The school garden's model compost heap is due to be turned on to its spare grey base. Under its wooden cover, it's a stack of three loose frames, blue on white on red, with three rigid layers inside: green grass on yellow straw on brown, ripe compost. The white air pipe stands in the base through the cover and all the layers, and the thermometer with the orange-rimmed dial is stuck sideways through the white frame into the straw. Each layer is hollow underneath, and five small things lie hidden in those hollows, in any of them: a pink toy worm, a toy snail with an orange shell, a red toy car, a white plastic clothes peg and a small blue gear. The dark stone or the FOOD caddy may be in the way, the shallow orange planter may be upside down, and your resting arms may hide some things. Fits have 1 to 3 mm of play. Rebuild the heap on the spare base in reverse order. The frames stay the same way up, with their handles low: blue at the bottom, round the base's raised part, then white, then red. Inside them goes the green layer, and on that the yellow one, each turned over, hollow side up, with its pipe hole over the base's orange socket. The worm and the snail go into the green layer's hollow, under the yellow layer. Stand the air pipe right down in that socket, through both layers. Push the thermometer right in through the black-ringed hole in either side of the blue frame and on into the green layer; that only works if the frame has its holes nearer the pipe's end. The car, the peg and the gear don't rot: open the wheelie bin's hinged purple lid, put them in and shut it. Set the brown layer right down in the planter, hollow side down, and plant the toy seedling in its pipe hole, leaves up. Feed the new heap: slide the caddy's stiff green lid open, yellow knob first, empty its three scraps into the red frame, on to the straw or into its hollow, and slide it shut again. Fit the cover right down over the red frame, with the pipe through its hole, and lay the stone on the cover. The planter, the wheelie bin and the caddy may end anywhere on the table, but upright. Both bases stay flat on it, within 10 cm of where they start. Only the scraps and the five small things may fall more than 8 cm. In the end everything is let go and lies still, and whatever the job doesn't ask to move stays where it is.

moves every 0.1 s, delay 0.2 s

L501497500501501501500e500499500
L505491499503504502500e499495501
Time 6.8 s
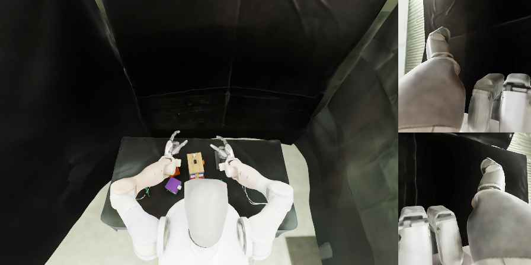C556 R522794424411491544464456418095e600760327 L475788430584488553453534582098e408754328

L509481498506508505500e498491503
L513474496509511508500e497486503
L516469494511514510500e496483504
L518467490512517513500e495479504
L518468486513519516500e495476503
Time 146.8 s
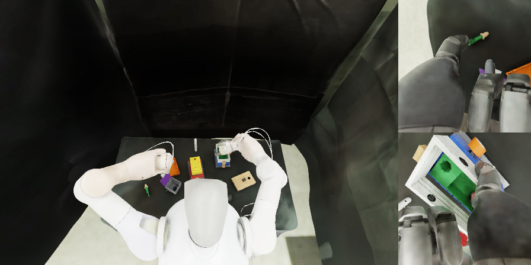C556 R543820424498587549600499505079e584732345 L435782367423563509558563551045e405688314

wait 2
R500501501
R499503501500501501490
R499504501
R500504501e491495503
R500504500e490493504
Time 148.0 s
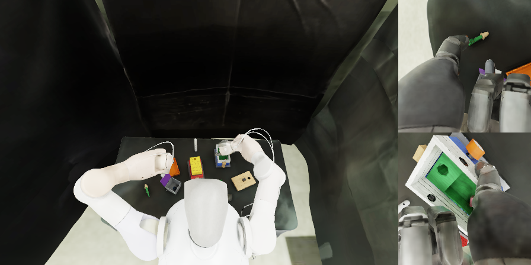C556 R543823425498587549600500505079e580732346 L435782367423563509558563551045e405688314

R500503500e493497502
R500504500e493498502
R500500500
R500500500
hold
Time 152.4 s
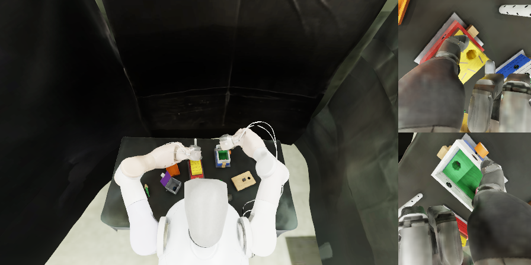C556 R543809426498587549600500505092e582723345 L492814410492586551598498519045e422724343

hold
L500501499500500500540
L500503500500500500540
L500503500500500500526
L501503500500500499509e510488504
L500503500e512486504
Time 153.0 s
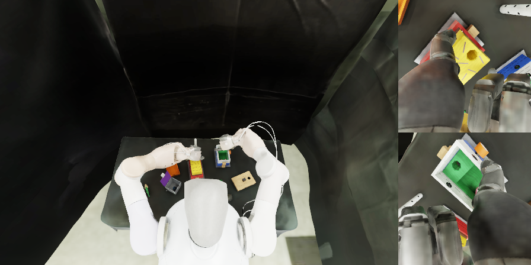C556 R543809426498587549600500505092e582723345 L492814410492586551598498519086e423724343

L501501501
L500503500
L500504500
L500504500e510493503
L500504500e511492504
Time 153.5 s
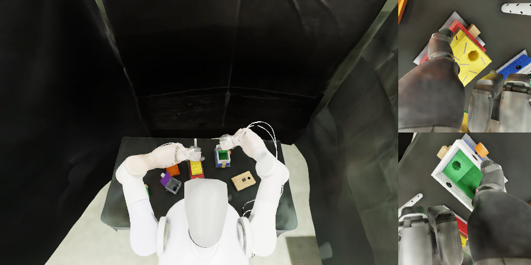C556 R543809426498587549600500505092e582723345 L492816410493586551598498519088e426721344

L501503501
L500503500
L500503500
L500504500e508496502
L500504500e509495503
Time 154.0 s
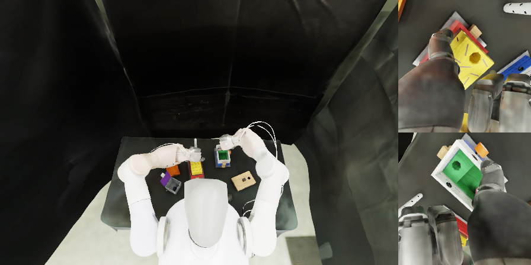C556 R543809426498587549600500505092e582723345 L492818410493586551598498519088e429720345

L501503501
L500504501
L500503500
L500502500500500500460
L500501500500500500460
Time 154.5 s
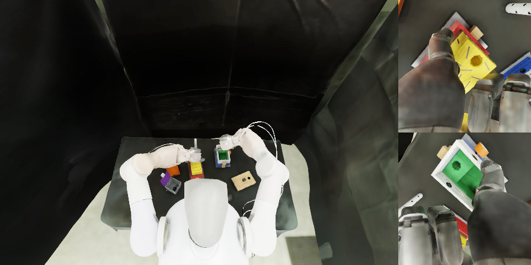C556 R543809426498587549600500505092e582723345 L492820410493586551598498519088e431719346

L500500500500500500460
L500500500500500500460
L500500500500500500460
L500500500500500500460
hold
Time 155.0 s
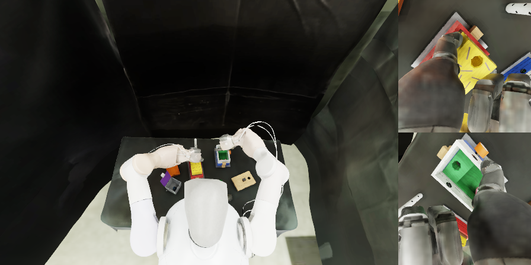C556 R543809426498587549600500505092e582723345 L492820410493586551598498519064e431719346

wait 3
L500499500
L500497500
L500495500
L500494500
L500492500
L500490500e503488499
L500485501e503485498
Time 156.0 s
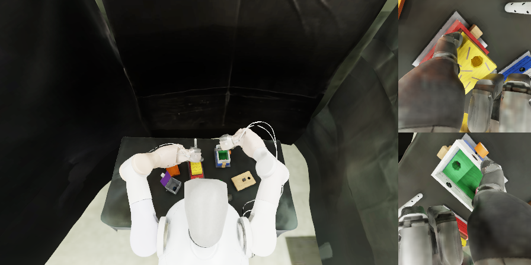C556 R543809426498587549600500505092e582723345 L493818410493586551598498518064e431717345

L501481501
L499489501
L499497501
hold
hold
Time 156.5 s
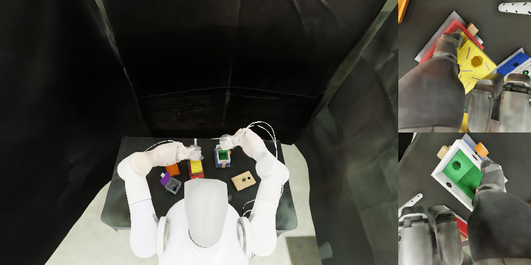C556 R543809426498587549600500505092e582723345 L492813410493586551598498518064e429713344

L494495501e493500497
L479483504499500499490e475500490
L459470508e458502481
L445463510e451503474
L444466508501499500490e457504473
L460477504e472503480
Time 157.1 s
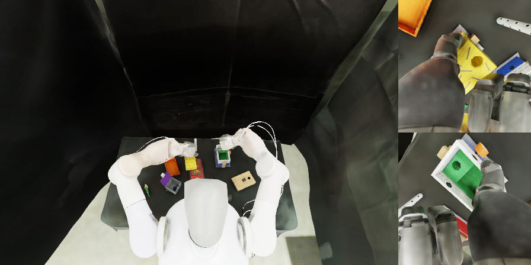C556 R543809426498587549600500505092e582723345 L477801413493587550598497518064e419713339

L483491501e489501491
L497499500
hold
hold
hold
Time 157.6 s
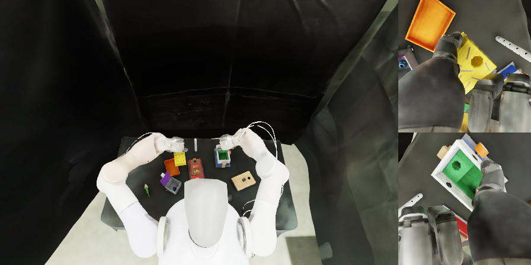C556 R543809426498587549600500505093e582723345 L467796414493586550598497519064e409711332

L501487500e503489499
L502461501e508467495
L501440502e512452490
L499448501e511460489
L499477500e505483494
L499496500
hold
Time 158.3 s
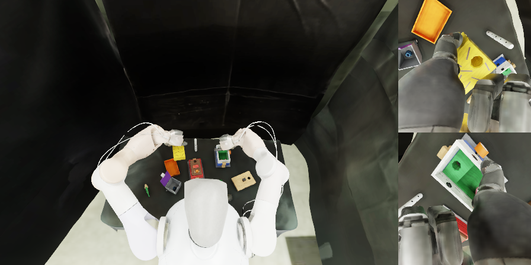C556 R543809426498587549600500505093e582722345 L467775415493586551598497519064e412699329

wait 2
R494490498498505503500e504493498
R481469491494514509500e511477493
R474454483491520512500e516466487
R479462483492516510500e514473488
R493484493496506504500e506490495
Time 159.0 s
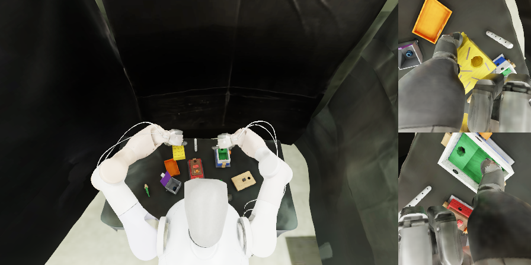C556 R536798422496591542598511486093e584717343 L467776414493586551598497519064e412698329

R499497499
hold
hold
hold
R495503500498503501500e499503501
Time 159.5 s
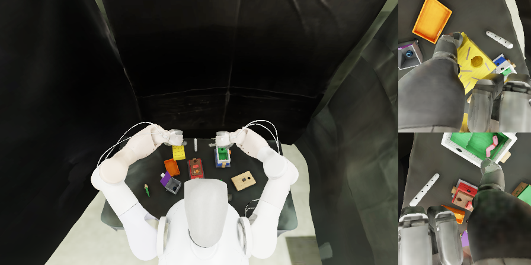C556 R533794420495592539597514480093e586714341 L467776414493586550598497519064e412698329

R482511498493510506500e496511505
R466522493485518511500e493523508
R456532485476523514500e490533510
R452538476470526514500e488539509
R452540467465526512500e488541507
R454537460462523511500e488541504
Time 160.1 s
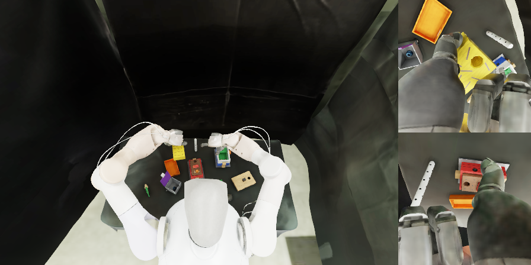C556 R514806414483598510579519442093e583725344 L467776414493586550598497519064e412698329

R460530459464518509500e489538501
R471521464471512506500e492529499
R482512477482507504500e495518499
R494504492493502501500e498507499
hold
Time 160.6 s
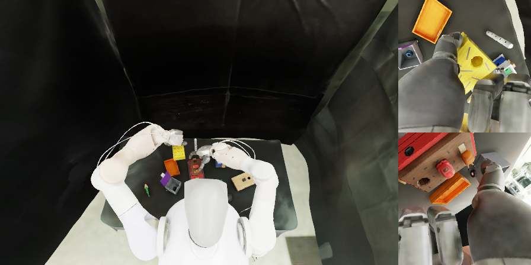C556 R494819395464586464556489418093e579741345 L467776414493586550598497519064e412698329

hold
hold
hold
R500502500500499500460
R501503501500497500460
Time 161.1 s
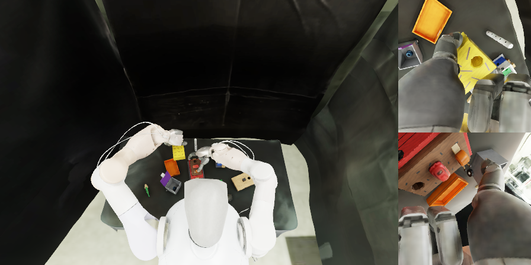C556 R494819395464585463556488418093e578743345 L467776414493586550598497519064e412698329

R501503501500497500467
R501503500501497500482
R501503500501497500495
R501503501500497500500
R501504500
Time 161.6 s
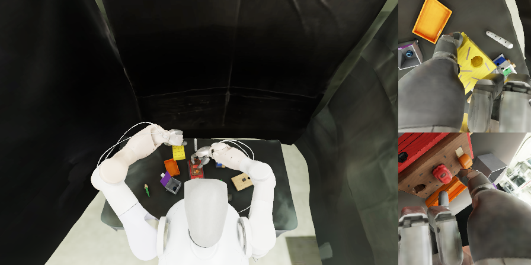C556 R495821395466586462560489421033e576744346 L467776414493586550598497519064e412698329

R500504500
R500504500
R500504500
R500504500
R500503500
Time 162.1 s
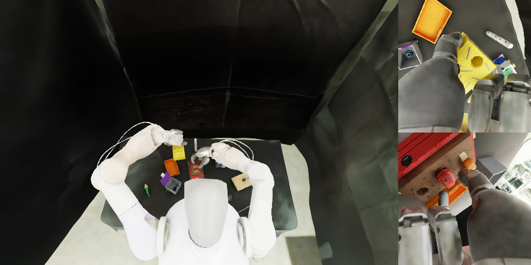C556 R495823396466586461561489422033e574745346 L467776414493586550598497519064e412698329

R500503500
R500504500
R500504500
R500504500
R500504500e501507498
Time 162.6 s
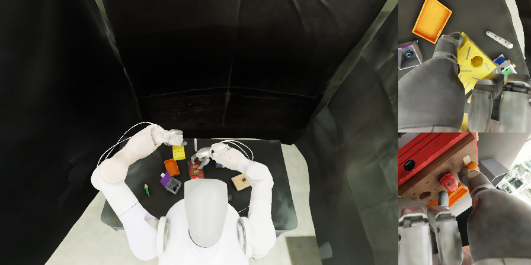C556 R495825396466586461561489422033e574746346 L467776414493586550598497519064e412698329

R500503500e501507498
R501503500
R500500500
hold
hold
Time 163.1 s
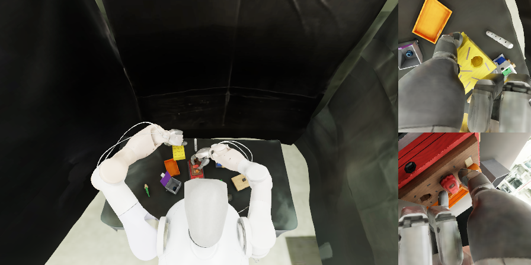C556 R495825395466585461562489422033e574748345 L467776414493586550598497519064e412698329

hold
hold
R501499500500500500494
R501498499500500501494
R500499499500500501492
R498499500500500500495
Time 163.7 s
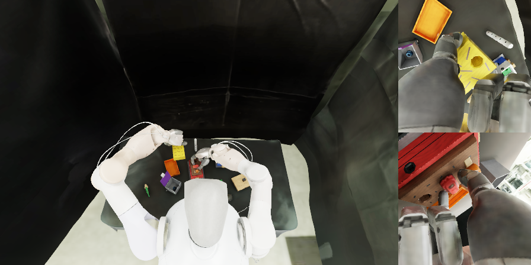C556 R495825395466585461562489422028e574748345 L467776414493586550598497519064e412698329

R498499500500500500477
R499500500500500500479
R500500500500500500486
R499499500500500500486
R499499500500500500486
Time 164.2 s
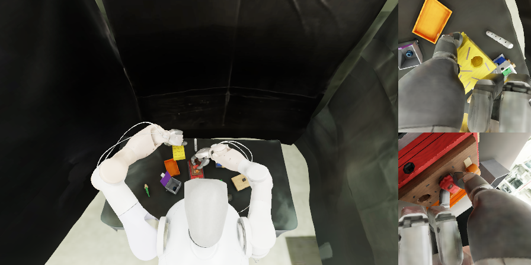C556 R495825395466586461562489422018e574748345 L467776414493586550598497519064e412697328

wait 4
L495497496e498495495
L482489486500500502490e493485484
L468481474501500503490e487475469
L462478464e484472458
L465481460500500499490e484477455
L476485465500499497490e486485461
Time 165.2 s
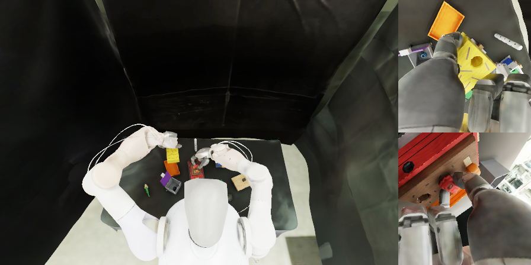C556 R494825395466586461562489422017e574748345 L455770404491586550598500518064e408691319

L487490477e491492474
L496495492e497497490
hold
hold
hold
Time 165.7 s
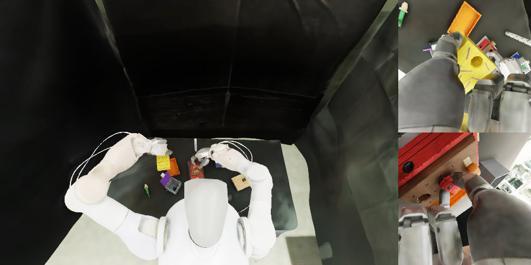C556 R494825395466586461562489422017e574748345 L448766394492586550598498519064e403685307

hold
R500499500
R500498500
R501496500
R501495500
R501493501
R500491500
R497485498
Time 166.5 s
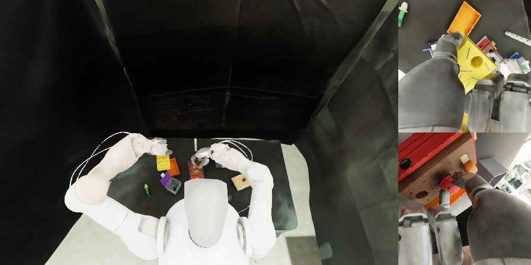C556 R494823395466586461562489422017e575746345 L448766394492586550598498519064e403685307

R495480495
R487474486
R479471479
R476469477
R477470477
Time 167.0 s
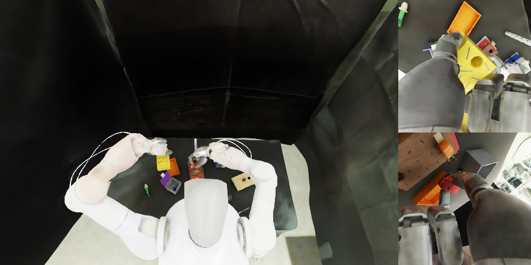C556 R488811389466585461562488422017e579741345 L448766394492586550598498519064e403685307

R488483487
R498496498
hold
hold
hold
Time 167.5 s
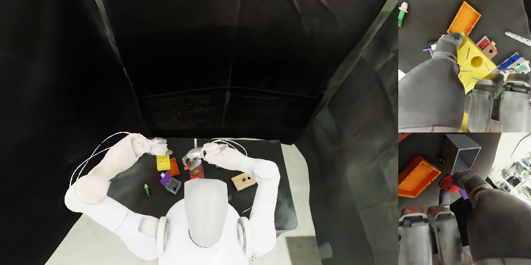C556 R482804384466586461562489422017e580737346 L448766394492586550598498519064e403685307

hold
R497503498e499502500
R489510493502502500490e497505500
R479517487505505501490e494509501
R473521480506508501490e492513500
R470522474505509501490e490516500
R470519470504510502490e488517500
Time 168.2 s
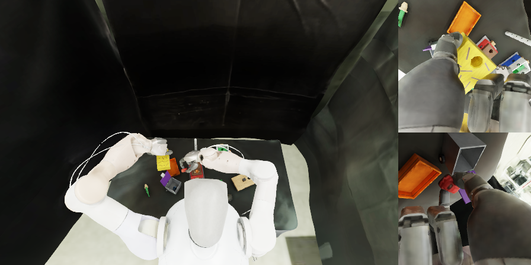C556 R474810379463588469556494417017e578740346 L448766394492586550598498519064e403685307

R473515469502511503490e489516499
R478510471500510504490e490515499
R484506476500508503490e492512499
R491504485500505501490e495507499
R497501495e498502500
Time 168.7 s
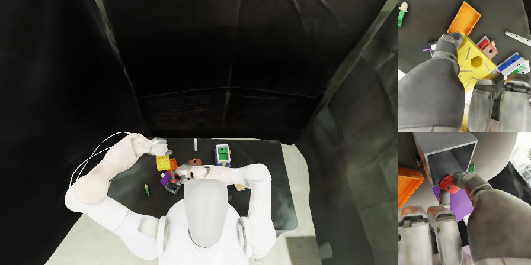C556 R460817365454587480539499408017e573747346 L448766394492586550598498519064e403685307

hold
hold
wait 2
R500505500e501507498
R500515500e501519494
R501518499e501521493
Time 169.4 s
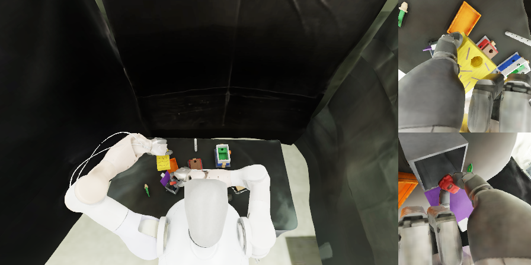C556 R459818363453586481538500408017e572750345 L448766394492586550598498519064e403685307

R500509499e501511496
hold
hold
hold
hold
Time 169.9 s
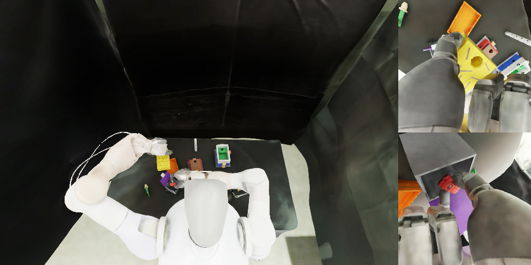C556 R459823363454586480538499407017e572755343 L448766394492586550598498519064e403685307

R500502500
R500503501
R500503500
R500503500
R500503500
R500503500
hold
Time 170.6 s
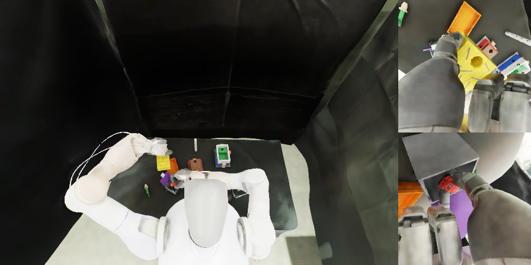C556 R459824363454586480538499407017e572756343 L448766394492586550598498519064e403685307

hold
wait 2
R500500500500500500514
R501500500500500500507
R502500501500500500512
R502500501500500500507
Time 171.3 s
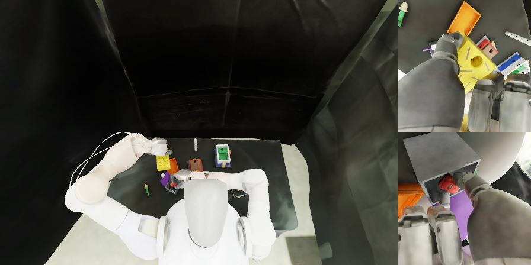C556 R459825363454586480538499408021e572756343 L448766394492586550598498519064e403685307

R503500501500500500511
R503500501500500500508
R502500501
hold
R500496500
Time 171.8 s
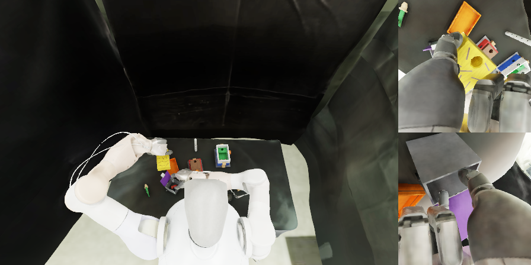C556 R460825364454586480538499408032e573756343 L448766394492586550598498519064e403685307

R500492500
R501488501
R501485501
R501482501
R501480501e503483505
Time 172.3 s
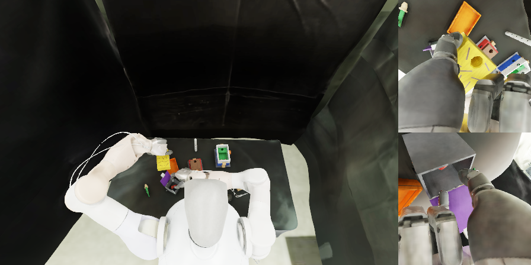C556 R460820363454586480538499408032e574754344 L448766394492586550598498519064e403685307

R501488501e501487504
R500497501
hold
hold
R510502508499503500500e507500498
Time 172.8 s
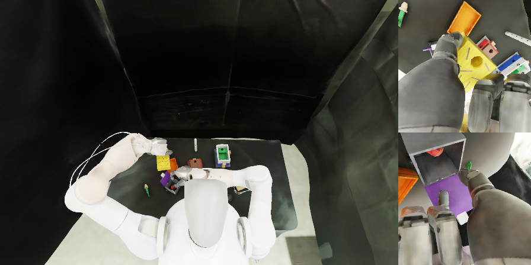C556 R460815364454586480538500408032e577749344 L448766394492586550598498519064e403685307

R533507528499508500500e523497495
R559511547500513500500e538493490
R573510553500516500500e545490486
R570507545500515500500e540491484
R548504529501510500500e526494488
R519501511500504500500e510498495
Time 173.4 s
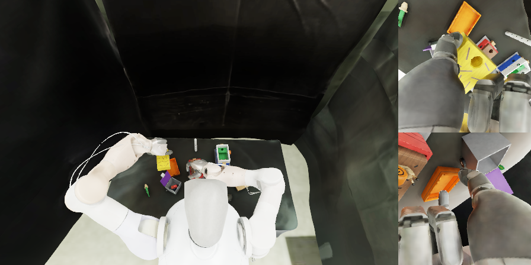C556 R490819384450586491517499401032e590747340 L448766394492586550598498519064e403685307

R503500502
hold
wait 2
R502503499
R504505499
R505505500
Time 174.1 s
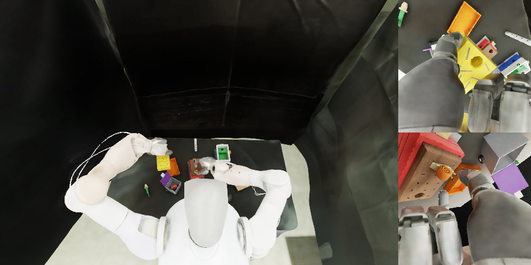C556 R495820386450586492513499401032e595746337 L448766394492586550598498519064e403685307

R504504500
R502504500
R500504500
R500504500
R500505500
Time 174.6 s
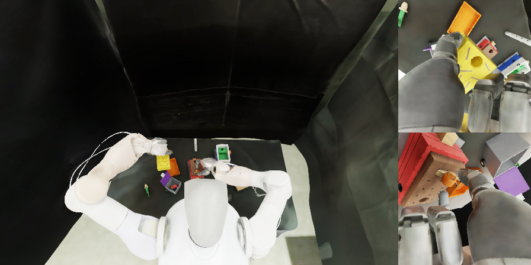C556 R496822386450586492513499401033e595747336 L448766394492586550598498519064e403685307

R500504500
R500503500
R500503500
R500504500
R500504500
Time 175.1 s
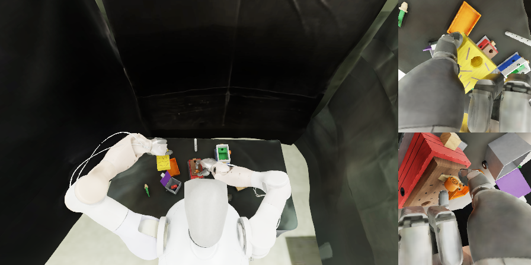C556 R496824386450586492513499401033e595747337 L448766394492586550598498519064e403685307

R500504500e497497503
R500502500e497496503
R498500500501499500490
R497500500500499500490
R497500500500500500488
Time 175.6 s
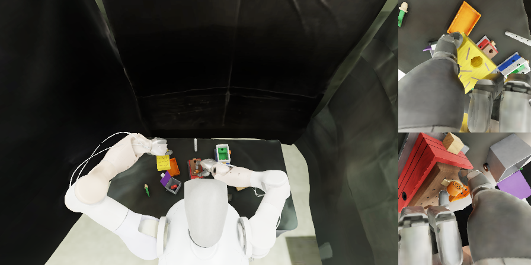C556 R496826386450586492513499401030e594747337 L448766394492586550598498519064e403685307

R497500500500500500492
R498500501500500500483
R499500500500500500486
R500500500500500500492
R500500500500500500492
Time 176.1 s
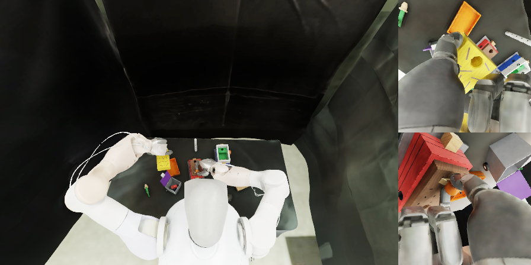C556 R495826386450586492514499401011e593747338 L448766394492586550598498519064e403685307

R500500500500500500492
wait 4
R500499500
R500497500
R500496500
R501495501
R501493500
R500491500
R500494501
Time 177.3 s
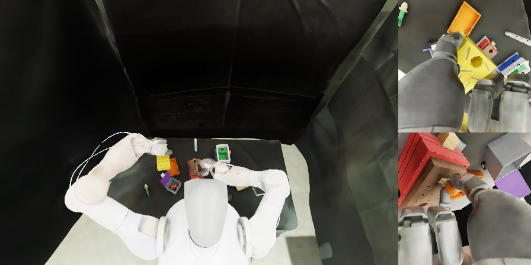C556 R495824386450586492514499401011e593746338 L448766394492586550598498519064e403685307

R501498501
hold
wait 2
R502498506501499500492e501500499
R508493520503498500492e504503497
R519488536504496501492e507505494
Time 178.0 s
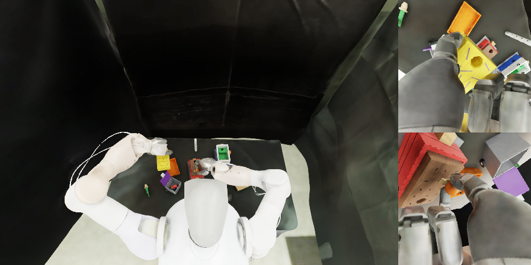C556 R495822387450586492515500401011e595746337 L448766394492586550598498519064e403685307

R534485547504495500492e510506492
R550485551503496499492e512507490
R562487547e512508489
R568490537498500499492e512507489
R565493524495500499492e510505491
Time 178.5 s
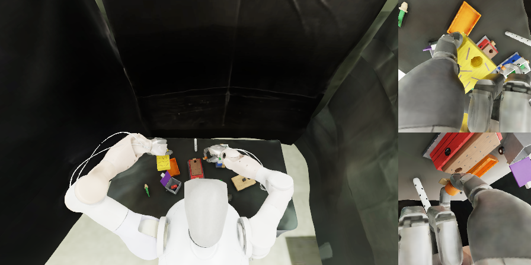C556 R517814410451587494522505403011e599749333 L448766394492586550598498519064e403685307

R554495515495500500492e508504493
R534497507497501500492e505503495
R512500501e502501498
hold
hold
